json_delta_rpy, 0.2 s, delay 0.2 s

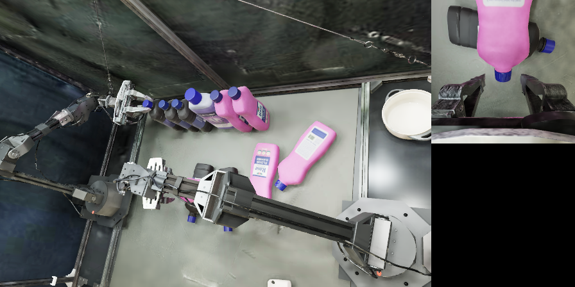R 63 118 96, -2 16 -99, -99 -12 0, 54. L 320 199 199, 1 -94 -33, -100 -1 0, 25. Camera 0 -500 823, 24 54 -81, 16 -84 -51

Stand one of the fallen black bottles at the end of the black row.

{"right": {"position": {"x": 0.1, "y": 1.3, "z": -3.3}, "rotation": {"roll": 0.4, "pitch": -0.1, "yaw": -0.1}}, "left": {"position": {"x": 0.4, "y": -0.1, "z": -1.2}, "grip": 0.00}}
